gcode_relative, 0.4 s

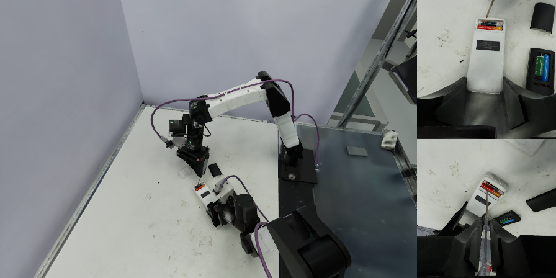R 356 -120 95, 4 30 -95, -30 -90 -30, 11. L 284 -34 19, 71 -58 -39, -63 -78 1, 55. Camera 234 381 826, 12 -67 -73, -98 -19 1

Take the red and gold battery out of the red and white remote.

T1 G91 G1 X-1.2 Y-0.4 Z-9.0 A-0.7 B1.3 C0.0 S0.0
T2 G91 G1 X0.1 Y0.1 Z0.0 A0.0 B0.0 C0.0 S20.5
